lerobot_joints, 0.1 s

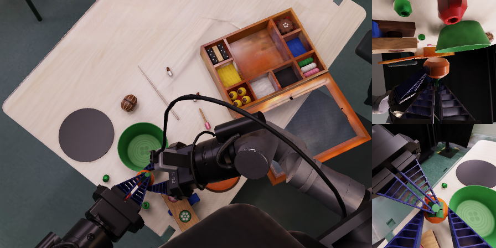R joints -2 -29 20 -113 -65 53 -134, 315 -26 81, 34 79 -52, 88 -46 -13, 41. L joints 1 18 -16 -105 79 53 -9, 315 -23 107, 33 -86 -39, 94 32 10, 9. Camera 136 -16 1105, 23 -14 -96, -54 -84 0
{"right_j1.pos": -1.8, "right_j2.pos": -28.9, "right_j3.pos": 20.0, "right_j4.pos": -113.2, "right_j5.pos": -64.5, "right_j6.pos": 53.1, "right_j7.pos": -133.8, "right_grip.pos": 40, "left_j1.pos": 1.0, "left_j2.pos": 18.5, "left_j3.pos": -15.8, "left_j4.pos": -105.2, "left_j5.pos": 79.0, "left_j6.pos": 53.0, "left_j7.pos": -9.3, "left_grip.pos": 9}

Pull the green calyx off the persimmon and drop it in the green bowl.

{"right_j1.pos": -1.8, "right_j2.pos": -29.0, "right_j3.pos": 20.0, "right_j4.pos": -113.2, "right_j5.pos": -64.6, "right_j6.pos": 53.1, "right_j7.pos": -133.8, "right_grip.pos": 0, "left_j1.pos": 1.1, "left_j2.pos": 18.6, "left_j3.pos": -16.0, "left_j4.pos": -107.2, "left_j5.pos": 77.5, "left_j6.pos": 53.3, "left_j7.pos": -11.7, "left_grip.pos": 0}
